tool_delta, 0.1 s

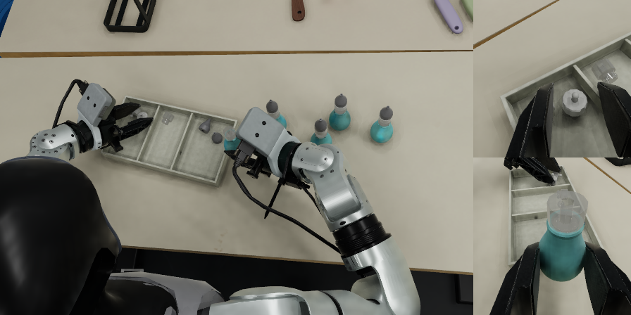R -120 655 296, -82 37 44, 48 1 88, 28. L -307 702 391, 65 50 57, 66 -1 -75, 33. Camera 742, -16 91 38, 98 18 0

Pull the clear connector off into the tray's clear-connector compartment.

R500500500500500500472 L521515487497501501501
